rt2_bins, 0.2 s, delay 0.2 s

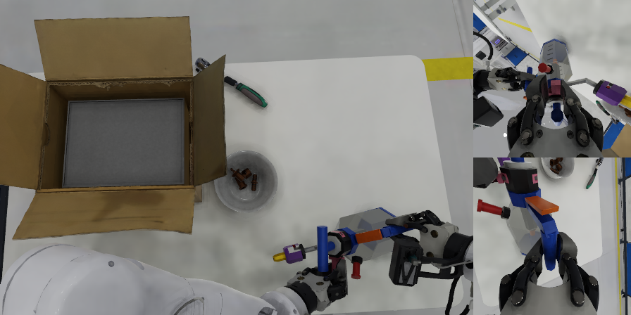R 357 -277 159, 44 59 -68, 88 -14 45, 17. L 282 -172 139, 33 -70 -63, 24 71 -67, 22. Camera 302 16 970, 24 -2 -97, -6 -100 0

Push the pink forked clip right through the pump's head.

0 128 128 128 128 128 128 255 129 128 128 128 128 130 170
